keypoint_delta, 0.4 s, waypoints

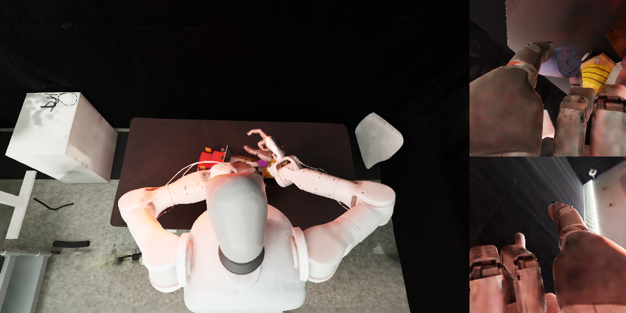R 58 974 473, -94 21 26, -25 6 -97, 48, tips -58 -64 199, -56 -125 200, -28 -77 96, -8 -81 90, 9 -89 81. L 89 1113 328, 40 87 -28, 31 17 94, 31, tips -52 74 195, -52 115 196, -29 79 95, -10 81 92, 9 88 82. Camera 1248, 0 92 38, 100 0 0

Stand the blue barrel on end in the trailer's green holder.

R500498500501500506499501497 L403439588545469535564486554t500500500
